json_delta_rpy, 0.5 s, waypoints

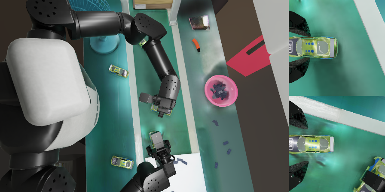R 352 -193 38, -7 25 -97, 96 29 0, 74. L 401 7 31, 5 -2 -100, 34 94 0, 51. Camera 284 -103 948, 1 21 -98, 100 -5 0

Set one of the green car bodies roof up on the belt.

{"right": {"position": {"x": -0.7, "y": -1.6, "z": -9.8}, "rotation": {"roll": -0.2, "pitch": 0.1, "yaw": -0.2}, "grip": 0.80}, "left": {"position": {"x": -5.8, "y": 2.6, "z": -6.2}, "rotation": {"roll": 0.1, "pitch": 0.1, "yaw": 0.1}, "grip": 0.14}}
